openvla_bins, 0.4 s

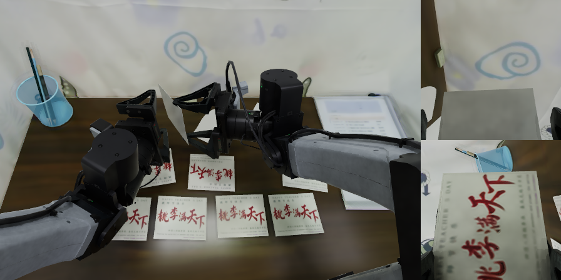R -48 -39 511, -96 -10 26, 11 70 70, 89. L -110 -49 531, 19 -71 68, -9 -70 -71, 98. Camera 580, 6 -49 -87

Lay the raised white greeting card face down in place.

128 128 128 128 128 128 223 128 128 128 128 128 128 255
